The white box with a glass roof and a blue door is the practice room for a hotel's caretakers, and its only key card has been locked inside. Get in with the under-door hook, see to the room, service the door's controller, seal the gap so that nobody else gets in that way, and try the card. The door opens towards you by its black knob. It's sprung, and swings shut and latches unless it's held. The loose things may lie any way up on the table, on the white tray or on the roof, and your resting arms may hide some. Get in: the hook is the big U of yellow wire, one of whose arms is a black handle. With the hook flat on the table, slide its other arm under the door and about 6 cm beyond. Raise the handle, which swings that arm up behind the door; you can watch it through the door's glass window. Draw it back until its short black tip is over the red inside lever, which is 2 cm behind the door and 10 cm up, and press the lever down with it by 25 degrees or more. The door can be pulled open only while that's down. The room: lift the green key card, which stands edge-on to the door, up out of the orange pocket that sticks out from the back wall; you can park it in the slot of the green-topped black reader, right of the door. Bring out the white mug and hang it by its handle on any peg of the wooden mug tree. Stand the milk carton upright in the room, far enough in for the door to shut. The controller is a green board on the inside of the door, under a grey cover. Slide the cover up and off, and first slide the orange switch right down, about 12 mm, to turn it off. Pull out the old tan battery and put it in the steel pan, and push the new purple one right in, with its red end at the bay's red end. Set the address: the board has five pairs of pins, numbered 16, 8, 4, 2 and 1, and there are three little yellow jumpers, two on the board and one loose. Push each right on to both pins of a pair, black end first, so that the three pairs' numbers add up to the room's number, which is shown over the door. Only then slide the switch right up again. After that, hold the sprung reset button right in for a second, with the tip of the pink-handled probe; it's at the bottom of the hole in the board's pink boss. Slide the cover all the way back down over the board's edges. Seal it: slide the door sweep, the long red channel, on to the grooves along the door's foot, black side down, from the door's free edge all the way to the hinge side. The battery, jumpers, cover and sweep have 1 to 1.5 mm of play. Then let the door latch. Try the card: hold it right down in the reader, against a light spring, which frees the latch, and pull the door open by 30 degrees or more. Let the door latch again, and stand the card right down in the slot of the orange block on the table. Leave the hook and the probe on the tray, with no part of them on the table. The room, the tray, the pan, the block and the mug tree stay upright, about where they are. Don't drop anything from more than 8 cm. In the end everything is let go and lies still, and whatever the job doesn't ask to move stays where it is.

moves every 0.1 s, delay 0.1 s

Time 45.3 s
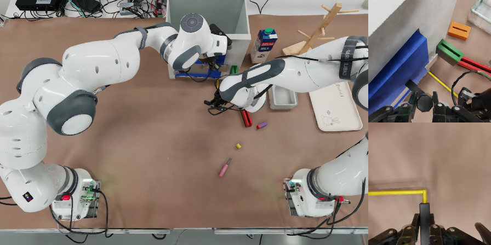C569 R531750371450587504493501400016e618609324 L529710401529593523561500420023e419619316

R497504496498496511490 L493501481
R497503496498496512490 L493501481
R497501496498496513490 L492501480
R496500497498497514490 L492501479
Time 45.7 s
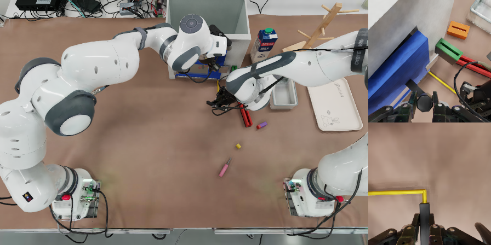C569 R533750371444583503497501400016e627613330 L529710400530593523560501420023e418618315

R495499497498498515490 L490501477
R494498498498498517490 L489501475499503500490
R493496499498499518490 L488501473499503500490
R493495500498500519490 L487501471499503501490
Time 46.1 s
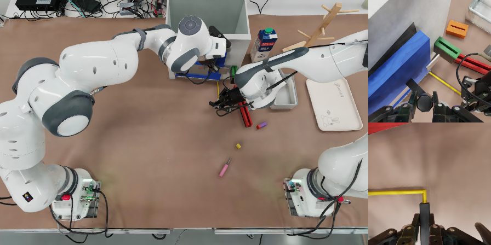C569 R535751370434575500501501400016e644622338 L528710399530592523560501420023e417617314

R493494498498501519490 L484501468499504501490
R492494496498502518490 L482501464498504501490
R492494491498502516490 L478501459498505501490
R492495486498502514490 L474501455498506501490
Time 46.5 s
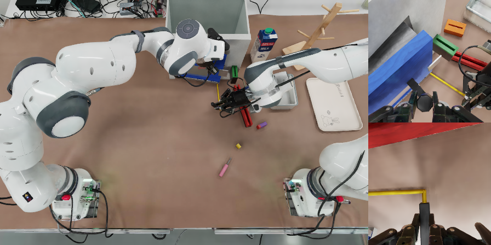C569 R536750368426567499502501400016e658634343 L527710396531592524559501419023e416615313

R492496479499502511490 L469501452498508502490
R492496475499502509490 L465501450497509502490
R493496472499502507490 L461501449497509502490
R494496471499502506490 L457501450497509502490
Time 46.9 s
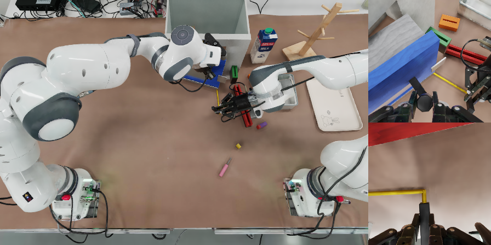C569 R536750360421562499501500400016e670649345 L523710389532592523555501417023e412610309

R497496473499502505490 L453501451497510502490
R501496476499502505490 L449501453497510502490
R505496481499502505490 L446501456497509502490
R509496485499503504490 L444500459497509502490
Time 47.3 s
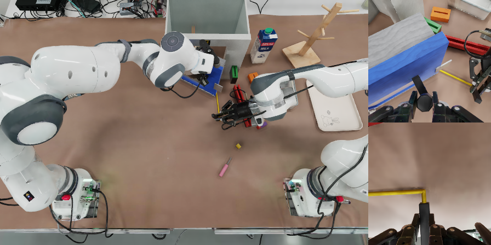C569 R536750352421561498503500400016e675658345 L517710382534592521549502413023e407605306

R511496490499504504490 L444500463497508502490
R512496493500504503490e522513488 L444500466497507502490
R511497498499505503490e520509488 L447500470497505502490
R511498501498506502490 L450500472497504502490
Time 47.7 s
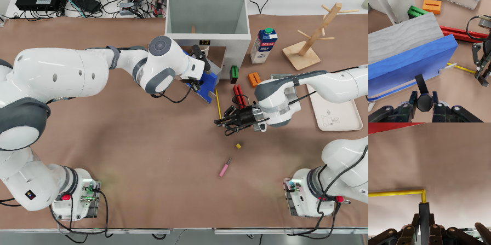C569 R539749344420560497505501400016e679663343 L509710376536592518542501409023e401601302

R509497503498505502490 L455500476497503502490
R506497503499504502490 L459500479497503502490
R503497505499504502490 L465500483497502502490
R501497507500504502490 L470500485498501502490
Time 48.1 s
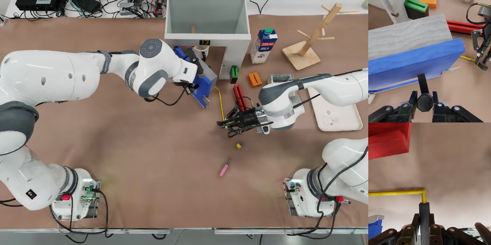C569 R541750343420560497503500400016e682663341 L504710373535592517540501408023e397599299

R499497508500504502490 L474500487
R498497509500504502490e504503498 L476500488
R498497509499504503490e504503498 L477500488
R498496509499504503490 L477500488
